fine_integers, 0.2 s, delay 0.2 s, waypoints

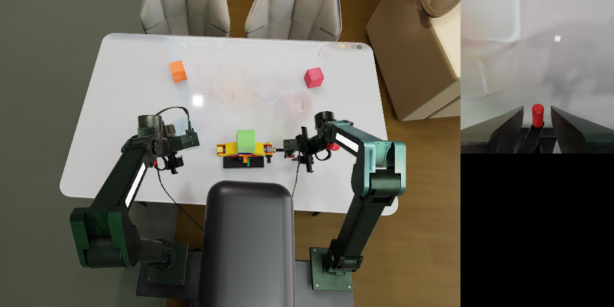R 372 -177 40, -2 42 -91, -100 -5 0, 31. L 352 248 152, 37 -18 -91, 91 27 32, 63. Camera 46 49 949, 34 2 -94, 3 -100 -1
37226,-17695,3956,-20279,19369,4461,3150,35207,24804,15225,16743,21411,1205,6339

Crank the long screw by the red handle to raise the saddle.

37288,-17339,3328,-20185,19469,4464,3092,35186,24822,15277,16738,21364,998,6354
